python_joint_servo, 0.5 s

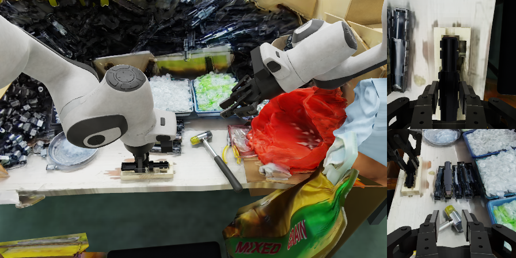R joints -23 49 42 -102 -144 212 26, 497 -142 144, 8 76 -65, 99 -10 0, 28. L joints -38 24 -6 -128 27 156 -20, 412 85 50, 18 3 -98, -98 4 -18, 25. Camera -124 -13 727, 69 -4 -72, -8 -100 -2
right.servo_j([-0.401, 0.857, 0.740, -1.780, -2.508, 3.696, 0.448])
right.gripper.move(0.028)
left.servo_j([-0.661, 0.419, -0.104, -2.232, 0.477, 2.728, -0.356])
left.gripper.move(0.025)

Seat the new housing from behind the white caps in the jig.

left.servo_j([-0.641, 0.446, -0.116, -2.222, 0.467, 2.753, -0.340])
left.gripper.move(0.000)
